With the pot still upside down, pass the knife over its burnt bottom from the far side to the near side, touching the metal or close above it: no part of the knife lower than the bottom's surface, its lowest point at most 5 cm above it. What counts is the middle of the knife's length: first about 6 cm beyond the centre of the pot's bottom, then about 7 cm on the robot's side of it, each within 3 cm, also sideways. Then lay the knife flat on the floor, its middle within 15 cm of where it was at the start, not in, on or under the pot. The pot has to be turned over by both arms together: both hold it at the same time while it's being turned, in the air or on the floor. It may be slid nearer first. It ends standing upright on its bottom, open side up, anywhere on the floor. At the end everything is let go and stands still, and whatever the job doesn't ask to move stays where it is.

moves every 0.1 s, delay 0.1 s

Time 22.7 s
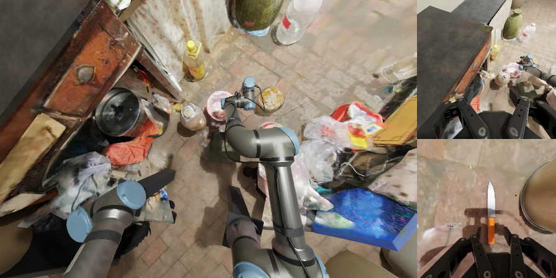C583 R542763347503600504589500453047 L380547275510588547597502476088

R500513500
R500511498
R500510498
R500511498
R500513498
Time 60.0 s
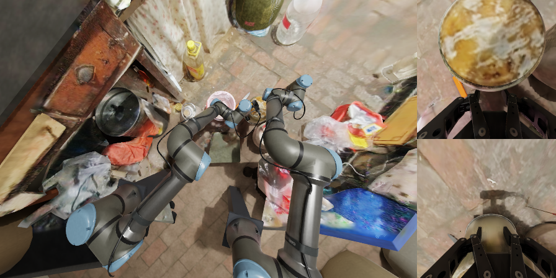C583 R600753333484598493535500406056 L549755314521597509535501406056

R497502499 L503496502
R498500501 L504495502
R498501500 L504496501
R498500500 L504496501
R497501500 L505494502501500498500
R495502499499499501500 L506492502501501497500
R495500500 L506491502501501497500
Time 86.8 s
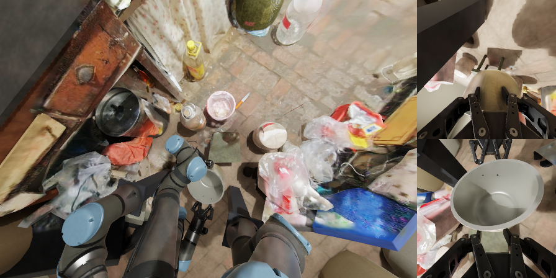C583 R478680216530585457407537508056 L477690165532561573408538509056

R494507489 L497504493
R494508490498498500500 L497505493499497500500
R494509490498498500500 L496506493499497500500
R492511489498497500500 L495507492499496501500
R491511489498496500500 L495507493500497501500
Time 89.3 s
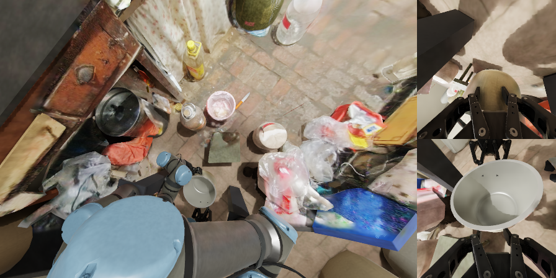C583 R458704198536583457407532484056 L469711148512568572407532484056

R495514491498497501500 L495512497499498501500
R496514492498498501500 L495513497499498502500
R496515492498498501500 L496513498
R497514493 L495512498500498502500
R497513493498498500500 L496511499500498501500
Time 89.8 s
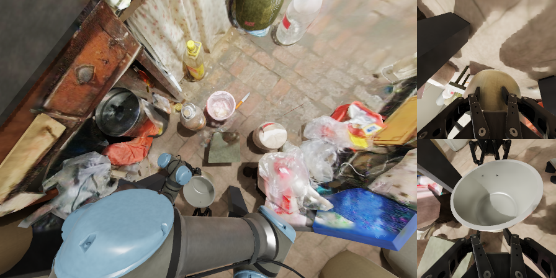C583 R455711196536583456407530480056 L468716145509570571407531482056

R498512494 L495510499499498501500
R498510494498498500500 L496509499
R499509494 L496508499500499502500
R499509495 L496507500500499502500
R500509496498500500500 L496507501
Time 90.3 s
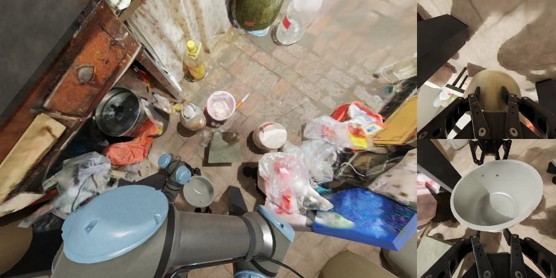C583 R454714194536582456407529478056 L468719144507571570407530479056

R500508496 L496507501
R500507496 L497506501500499501500
R501506496499499500500 L497506501
R500506496 L497505501
R500505496 L497505502
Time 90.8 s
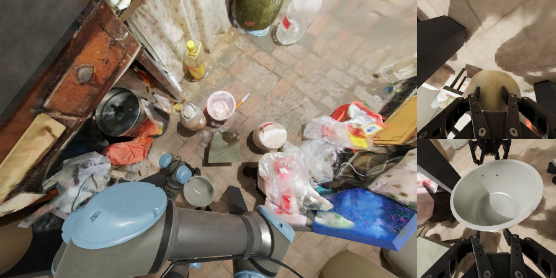C583 R453717193536582455407528477056 L467722143506571570407529478056

R501505496 L497504501500499501500
R501504497 L497504502
R502504497498500500500 L497504502
R501504497 L497503502
R502504497 L497503502
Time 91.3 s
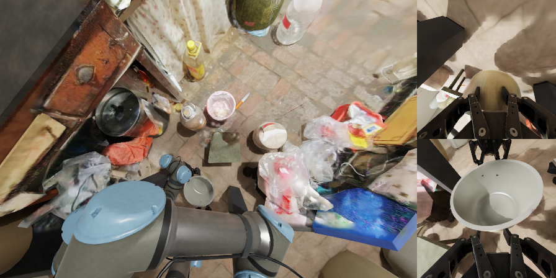C583 R453719193536582455407527476056 L467724143505572569407528477056

R501504497 L497503502
R501503497 L497503502500499501500
R501503496 L497503502
R501503497 L497503502
R502504497 L497503502
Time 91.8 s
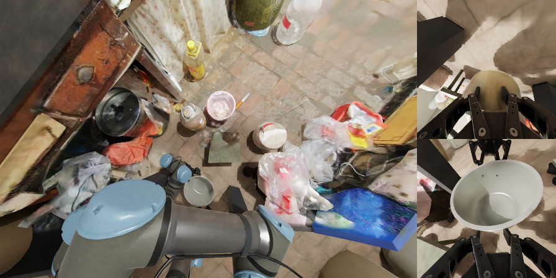C583 R452720192536582455407527476056 L467724142504572569407528477056

R502504497 L497503502
R501504497499499500500 L497503502
R501503496 L497503502
R501503497 L497502502
R502502497 L497502502
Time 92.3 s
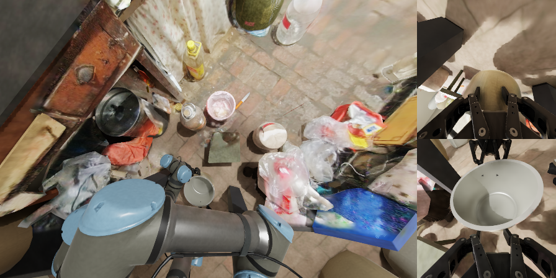C583 R452721192536582455407527475056 L467725142504572569407528476056

R503501498 L497501503
R502501498 L497501503
R502501498 L497501503
R502501498 L497501503
R503500498 L497501503
R503500498 L497501503
R503500498 L497501503
R501506496 L496505501499499502500
R500512495498500500500 L496510500
R500517494 L495514499
R500517494497499500500 L496515499499499502500
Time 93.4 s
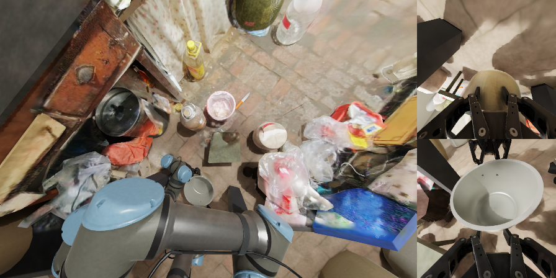C583 R452725191535581454407526475056 L466728141503573568407527475056

R500516493 L496514499
R500512494498499500500 L496511500
R501512495 L496511500499500501500
R501514495498500500500 L496512500
R501517494498499500500 L496514499499499501500
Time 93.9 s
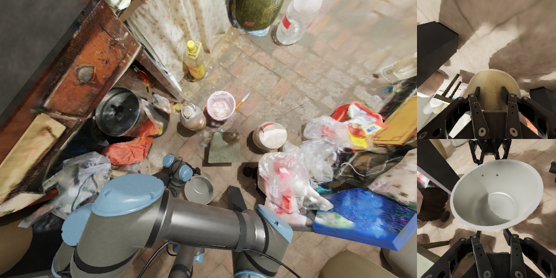C583 R451731190535581453407525474056 L466733140502575566407525474056

R501517494498499501500 L496514499499499501500
R501517494 L495514499
R501512495498500500500 L495511501
R502512495 L496511501500500502500
R502513495 L496512501
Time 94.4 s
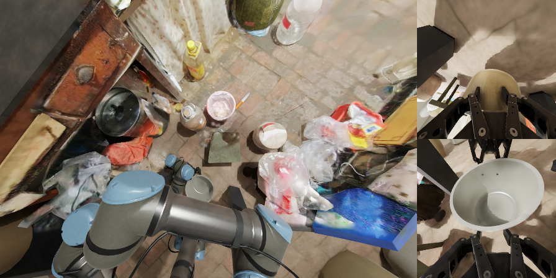C583 R450737188534581452407523472056 L465738138501576565407524473056

R503517495498500500500 L496515500499500502500
R502517495 L496515501
R502517495 L496515501499500501500
R502513496 L496512502
R502513496498500500500 L496513502
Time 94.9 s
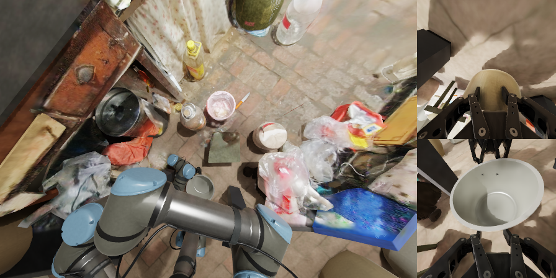C583 R450744187534580451407522472056 L465745137501578563406523473056

R503514496 L497514502500499502500
R503517496 L497517502
R503516497 L496515502
R502514497 L496513502
R502512497 L496511502500500501500
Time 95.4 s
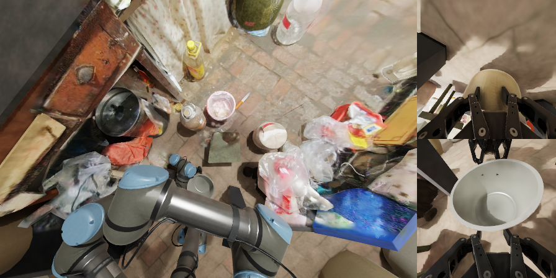C583 R450750187533580450406521472056 L465750137500578563406522472056

R502510498 L497509502
R502508498 L497507502
R501504501 L499504500
R500502503500500501500 L500502498499500500500
R499496507 L501497494
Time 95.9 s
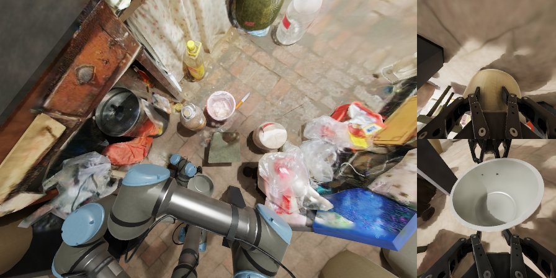C583 R450753187534579449407521472056 L465753136499578562406521472056

R497492510 L501492491
R497483512 L503482489
R498478513 L504476489
R499467517 L508466486
R501460520 L510460484
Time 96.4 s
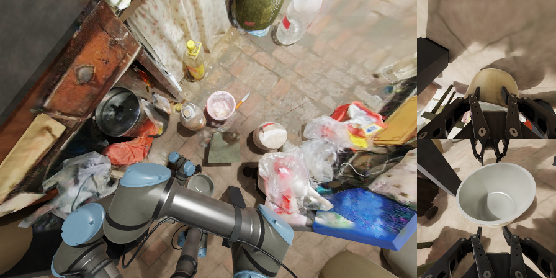C583 R449745192533580449406521472056 L467745132499579562406521472056

R505452525 L517452482
R508449527 L521448482
R514447531 L528446483
R517447532 L531446484
R513467521 L522466490
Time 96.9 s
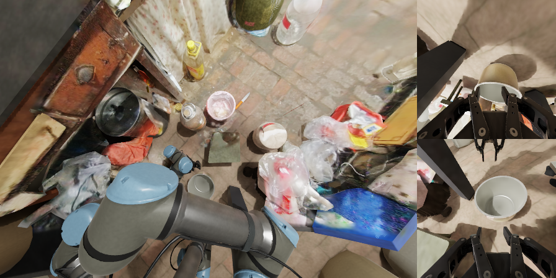C583 R453722204533580449406521472056 L477722124499579562406521472056

R505486509 L510484496
L500500500
hold
hold
hold
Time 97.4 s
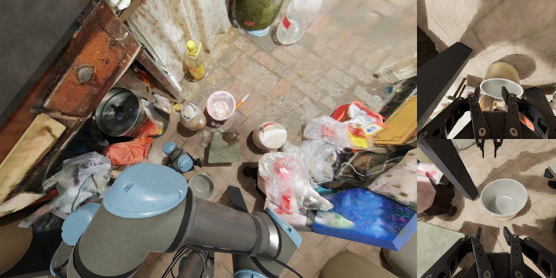C583 R454718206533580450406520472056 L479719123499579561406521472056

hold
hold
hold
hold
hold
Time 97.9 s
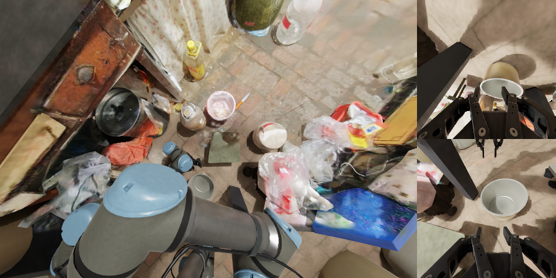C583 R454718206533580450406521472056 L479719123499579561406521472056

hold
hold
hold
hold
hold
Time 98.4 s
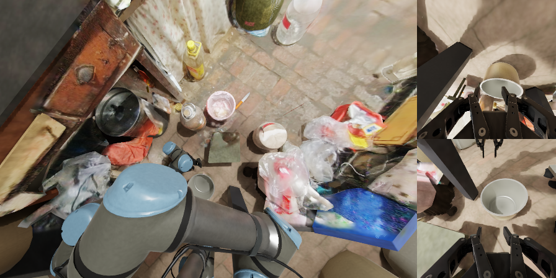C583 R454718206533580450406521472056 L479719123499579562406521472056

done
